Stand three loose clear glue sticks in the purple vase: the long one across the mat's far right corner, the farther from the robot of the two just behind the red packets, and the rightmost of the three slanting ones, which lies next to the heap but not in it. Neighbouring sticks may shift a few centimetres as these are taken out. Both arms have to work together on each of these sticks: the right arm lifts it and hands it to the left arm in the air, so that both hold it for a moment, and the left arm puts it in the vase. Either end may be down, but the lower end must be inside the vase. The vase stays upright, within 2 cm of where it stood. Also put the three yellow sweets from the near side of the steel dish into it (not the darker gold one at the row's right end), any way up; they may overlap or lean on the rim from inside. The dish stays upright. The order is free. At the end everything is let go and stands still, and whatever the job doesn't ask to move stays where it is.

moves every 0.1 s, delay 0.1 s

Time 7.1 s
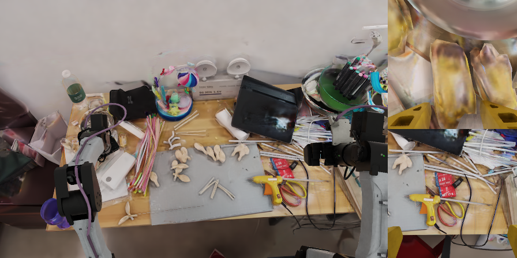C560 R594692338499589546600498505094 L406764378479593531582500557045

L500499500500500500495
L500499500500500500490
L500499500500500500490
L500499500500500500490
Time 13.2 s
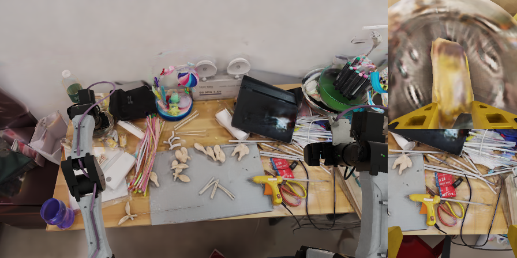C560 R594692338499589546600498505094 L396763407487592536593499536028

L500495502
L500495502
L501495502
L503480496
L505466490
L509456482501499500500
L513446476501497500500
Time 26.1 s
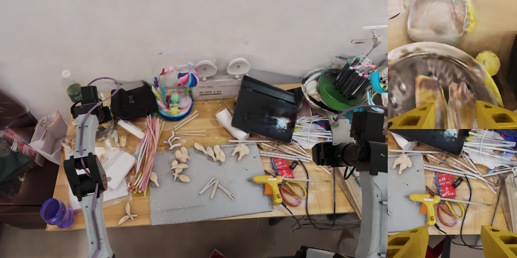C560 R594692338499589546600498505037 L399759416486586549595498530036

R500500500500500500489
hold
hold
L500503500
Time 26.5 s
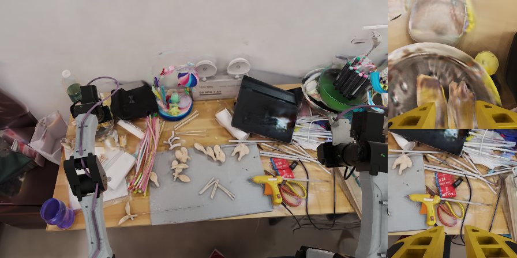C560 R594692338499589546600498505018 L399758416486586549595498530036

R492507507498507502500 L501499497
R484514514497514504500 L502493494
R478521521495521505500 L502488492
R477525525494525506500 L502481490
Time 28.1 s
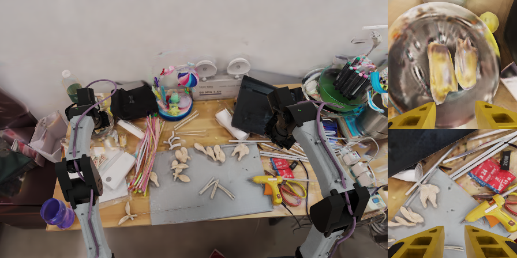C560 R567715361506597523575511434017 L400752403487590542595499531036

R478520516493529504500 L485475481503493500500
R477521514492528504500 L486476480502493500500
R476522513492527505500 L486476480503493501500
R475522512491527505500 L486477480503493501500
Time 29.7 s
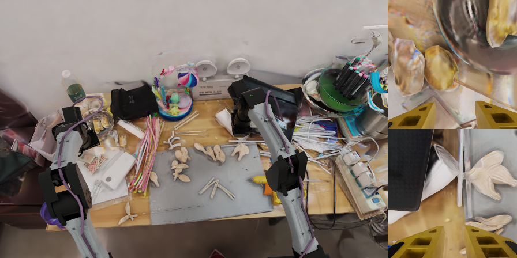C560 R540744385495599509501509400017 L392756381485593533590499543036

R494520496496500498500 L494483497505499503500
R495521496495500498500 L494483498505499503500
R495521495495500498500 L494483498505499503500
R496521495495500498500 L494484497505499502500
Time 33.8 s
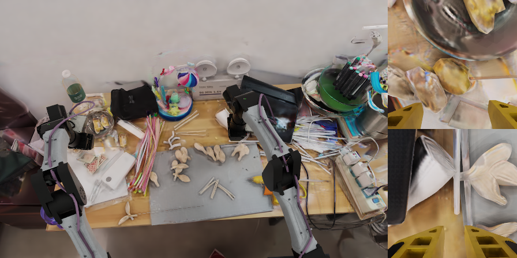C560 R538751385496600505501505400017 L386754383499594533599506488059

L502497501497528498500
L503497500497528498500
L503497500496528497500
L503497500496529497500
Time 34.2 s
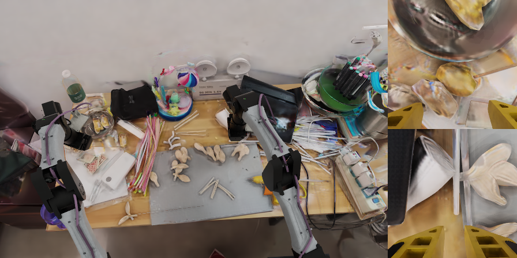C560 R538751385496600505501505400017 L385754384504595529594506466059

L503497499496528497500
L504498495495528497500
L504498494496528497500
L504498494497528498500
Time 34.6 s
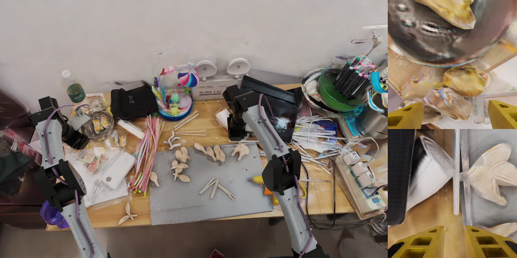C560 R538751385496600505501505400017 L384754387510597524579507440059

L506498492498521497500
L507498491498513496500
L508497491498507495500
L507496495500503495500
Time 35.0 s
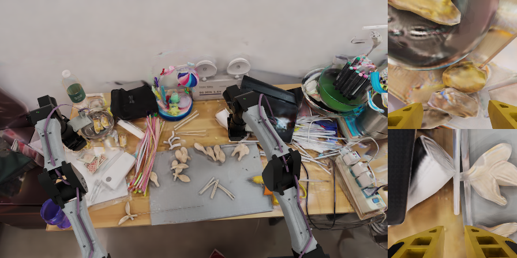C560 R538751385496600505501505400017 L384754386512597519566506425059

L506496498501502495500
L505496499501501495500
L504494500502500496500
L502494501502500497500
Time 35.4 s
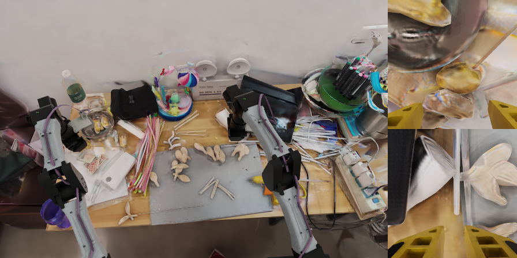C560 R538751385496600505501505400017 L385754385515597519565505424059

L502497500
L501497500
L500497500
L500497501
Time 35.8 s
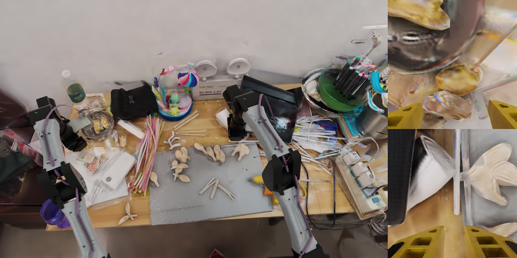C560 R538751385496600505501505400017 L385754385518597519565503424059

L499497501
L499497501
L499498501
hold
hold
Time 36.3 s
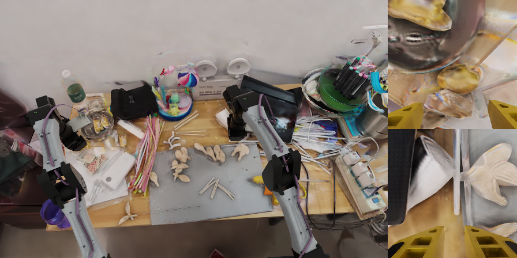C560 R538751385496600505501505400017 L385753386517596520565504424059

hold
R499510500499500499500 L502510500498500500500
R498519500497500499500 L504518500497500500500
R497524500497500499500 L505523500496500499500
R497524500497500499500 L506526501496500499500
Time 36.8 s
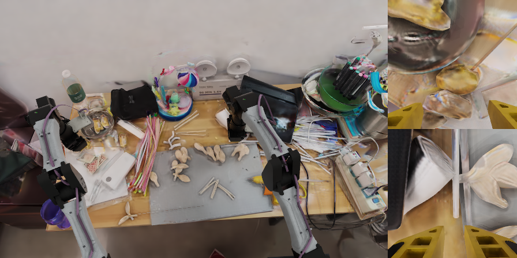C560 R538754385497600503501503400017 L385755385518597519565503424059

R497514501 L503518503
R496508502 L503520503
R496508501 L504522503
R497509500499500500500 L505523503
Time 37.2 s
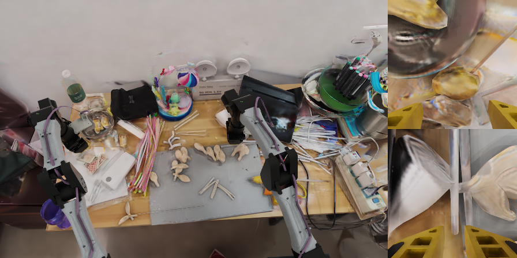C560 R538759385498600501501501400017 L385758385519597518565501424059

R497508500 L504519504
R496506501 L505520504498499500500
R496505501 L505517505
R496503501 L505515505
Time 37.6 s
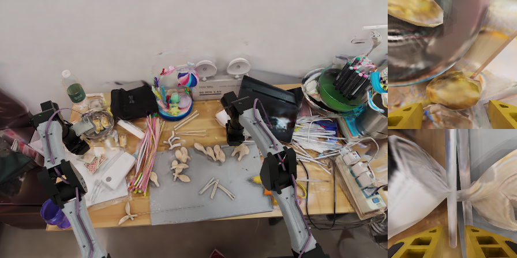C560 R538763384499600499501499400017 L386761385519597516565500424059

R497502500 L505514505
R496497501 L505512504
R496495502 L504512503
R496494501 L505512502
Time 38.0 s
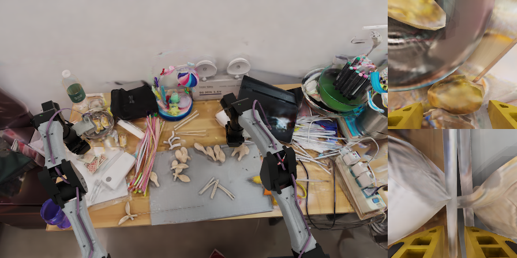C560 R538765384499600499501499400017 L386762385519597517565501424059

R496494501 L505512502
R496494501 L505512502
R497494501 L504511501
R497494501 L502507500
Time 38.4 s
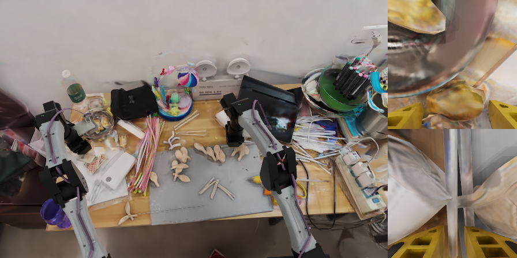C560 R538765384499600499501499400017 L387764386519597516565500424059

R497494501
R498494501 L498499500
R499494501 L498499499
R499495501 L498499499
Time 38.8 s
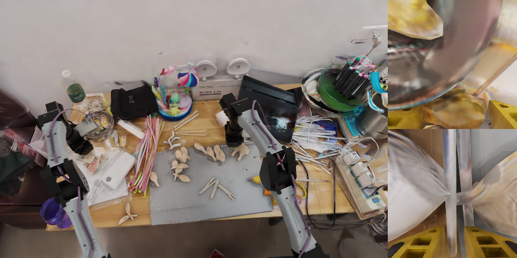C560 R537765384499600499501499400017 L387765386519597516565499424059

R500495501 L499499499
R500495501 L499499499
R499495501
R500495501 L499499499
R500496501
R500498501
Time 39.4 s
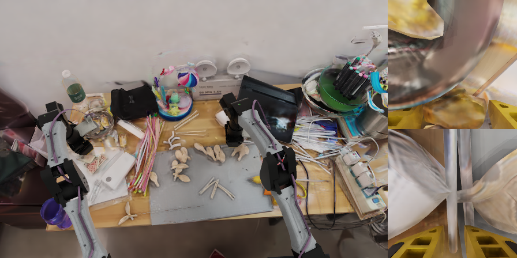C560 R537764384498600500501500400017 L387765386519597516565499424059

hold
hold
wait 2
R500501500500500500490 L500499499500500500495
R500501500500500499490 L500499499500500500495
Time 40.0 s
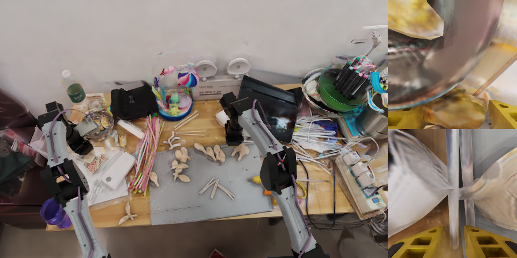C560 R537763385498600501501501400015 L387766386519597516565499424059

L500499500500500500490
L500499501500501500490
R501502498 L499498502501500501490
R501503498 L499498503501500501490
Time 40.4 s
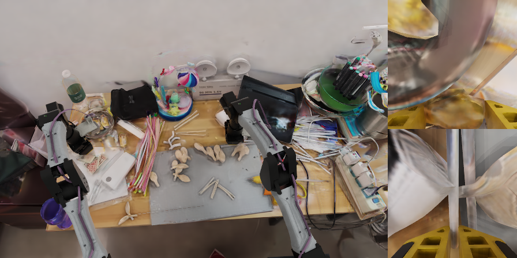C560 R537763385498600501501501400006 L387766386519597515565499424051

R501503498 L500499503501500500495
R501503498 L501499502501500499495
R501503498 L500499502501500499495
R501503498 L501500501501500499505
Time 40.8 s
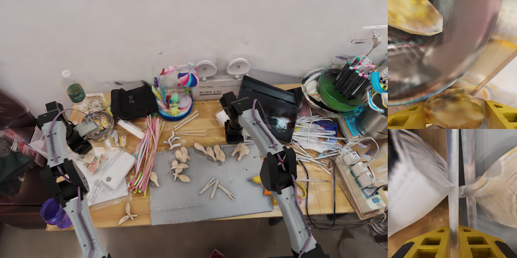C560 R537763385498600501501501400006 L387765386518597515566500424051

R501503498
R501503498 L502501501
R502503498 L502501500
R502503499 L502501500
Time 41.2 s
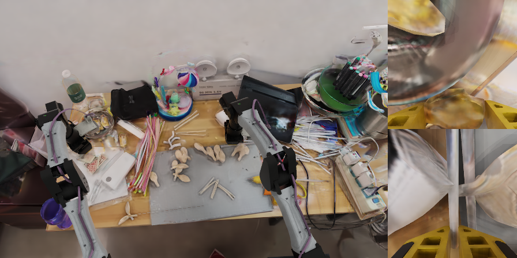C560 R537763385498600501501501400006 L387765386517597516566500424051

R501502499 L502501500
L502501499
hold
hold
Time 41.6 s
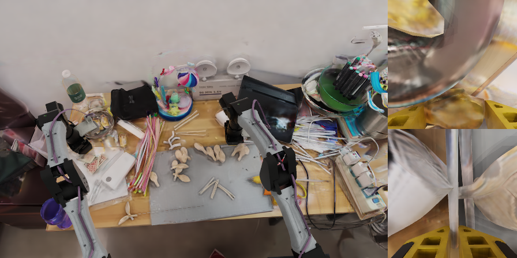C560 R537763384499600501501501400006 L387765386518597516566500424051

hold
hold
R500496499501500500494 L501496499
R500491497503500500494 L502493498
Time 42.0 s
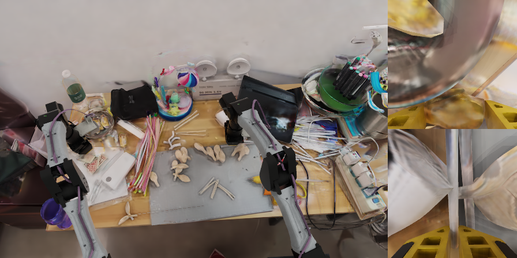C560 R537764384499600501501501400005 L387766386518597516566500424051

R500486496504500501500 L502478497504502502500
R499482495505500501500 L502464496509504503500
R497479497508499500500 L501450503515507506500
R496476499510497498496 L498437517523509509500
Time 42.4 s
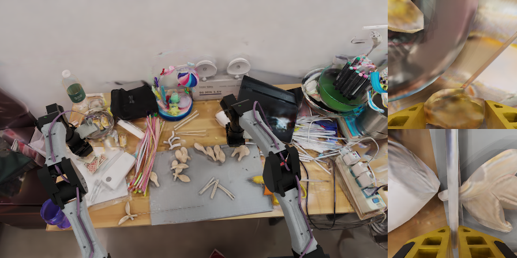C560 R538762381500600501501501400005 L389764382519597514565498424051

R495478504510498499496 L495445524523507509500
R495476505511497498496 L496460535522508509500
R498478503511496496496 L498474545521508508500
R500482501509497496496 L499485538516507507500
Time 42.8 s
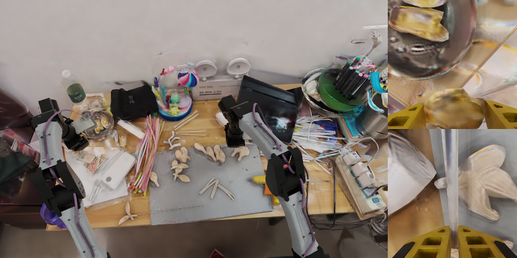C560 R537758379503600506504506400005 L388751387514594531560517422051

R498479502510496496496 L501488544517508507500
R498478503511495497496 L501494546517508507500
R499481502510496497496 L500497542515507506500
R499479502510495497496 L500505537511506505500
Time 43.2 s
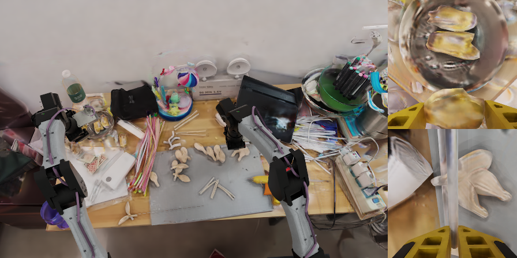C560 R538755376508599512507511401005 L388748397511590543553531421051

R498479504510495496496 L500509531508505504500
R499481503510495496496 L500511529507504503500
R499484504508496497496 L501509521505503503500
R499485504507496498496 L501508515503503502500
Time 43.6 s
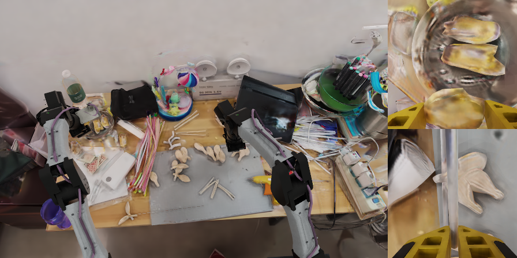C560 R538751375511598517511516402005 L388751404510587547550537421051

R499485505507496498496 L500506511502502502500
R499486504507496498496 L500506510501502501500
R498485503507496499496 L500509507
R498485504507496499496 L501510506499501501500
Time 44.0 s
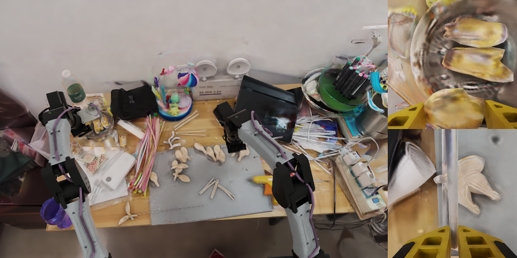C560 R538750374514597520513518402005 L388753405511587548549537421051

R498485504506496499496 L502511503498501500500
R498485505506496499496 L502511504
R498487505505497499496 L502508504
R499489505505497499496 L501505504
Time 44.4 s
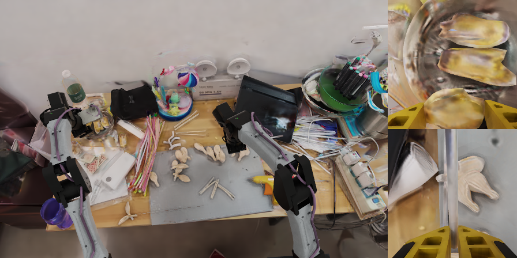C560 R538748374515596523515521403005 L388756406511588546549536420051

R499490505504497500496 L501503504
R499490505504497500496 L501503504
R498490505504498501496 L501503504
R498491504504498501496 L501503504
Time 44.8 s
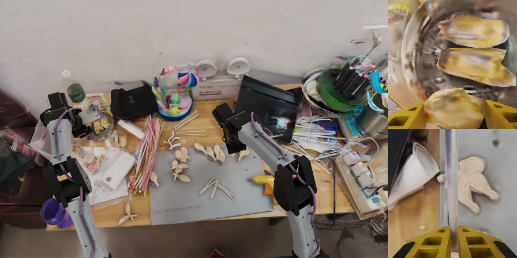C560 R538748374515596524516522404005 L388757406511588546549535420051

R499494503503499500496 L501503504
R499498502 L501501503
L501500502
R499502500
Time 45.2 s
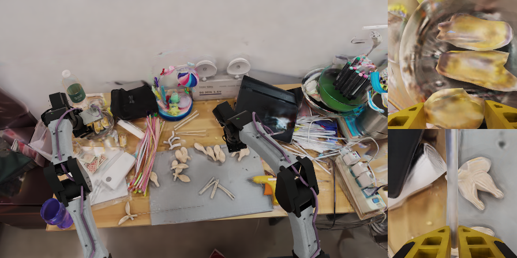C560 R538745375514595528517525405005 L388758407511588546548536420051

hold
R500502500
R500502500
R500502500
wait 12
L499500500499500500514
L500500499499500500514
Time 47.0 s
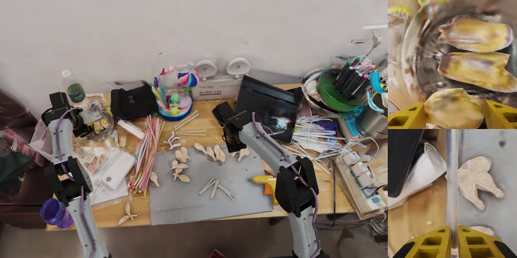C560 R537745375514595528517525405005 L389758407511588546548536420053

L500500499499500500510
L500501497
L500501498
hold
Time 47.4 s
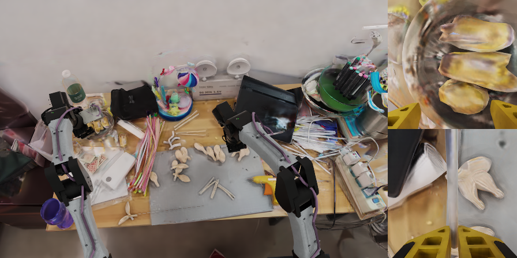C560 R537745375514595528517525405005 L388758407511588546548536420064

R493499496504495496496 L499487492
R485496493508490492496 L497473486
R486497492508491493496 L497472487
R485490492511488492496 L499455485
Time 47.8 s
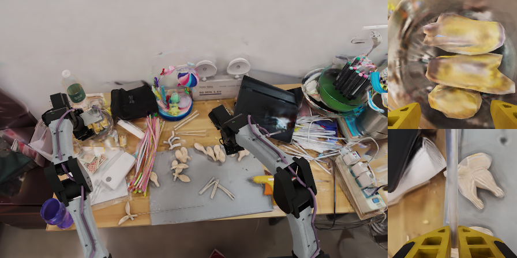C560 R535748373518594530523526406005 L389759405512589543548533418064

R486481495515488492496 L500447482504500501500
R492477499514490493496 L500453484503500501500
R489476500515490494496 L506451484505497500500
R489478500515489493496 L513454482505495497500
